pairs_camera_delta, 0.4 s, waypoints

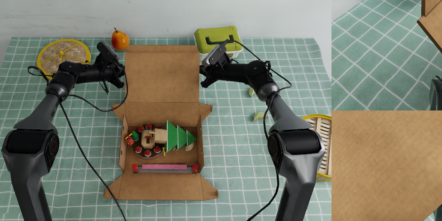R 119 -145 894, -66 -18 73, 60 -71 37, 0. L -142 -143 899, 65 -18 74, 61 70 -37, 0. Camera 851, 0 -47 -88

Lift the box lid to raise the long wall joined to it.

R: position x=-2 y=+28 z=-54 rotation rx=-0.5 ry=-0.8 rz=-0.3 | L: position x=+0 y=+24 z=-57 rotation rx=+0.0 ry=+0.9 rz=+0.1
